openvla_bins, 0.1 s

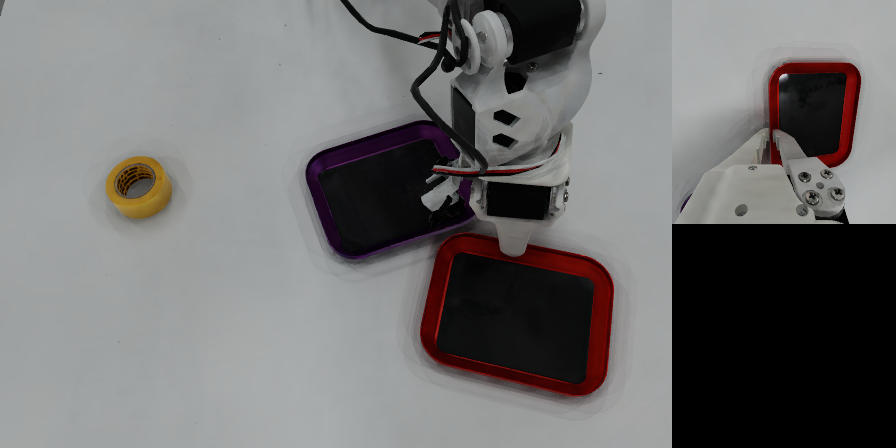R 109 19 376, 15 67 72, -28 73 -62, 5. Camera 367, -8 -46 -88

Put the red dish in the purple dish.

127 128 128 128 128 128 0
